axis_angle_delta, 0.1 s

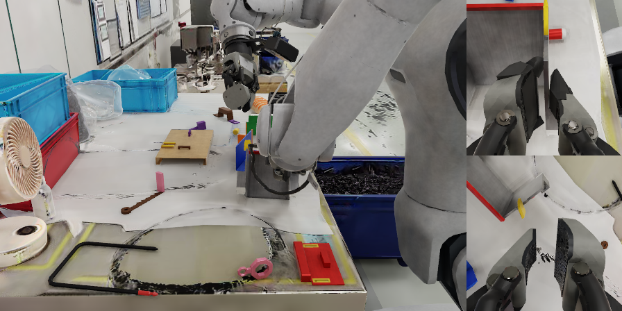R 412 -12 181, -5 70 -72, 70 54 47, 14. L 321 68 79, -11 -81 -57, -99 14 0, 3. Camera 447 791 400, -2 -93 -38, -100 2 0

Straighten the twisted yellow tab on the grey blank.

right position: -0.3 0.2 -1.7; rotation: 0.09 -0.19 0.98 2.4; gripper: 1.5
left gripper: 0.0
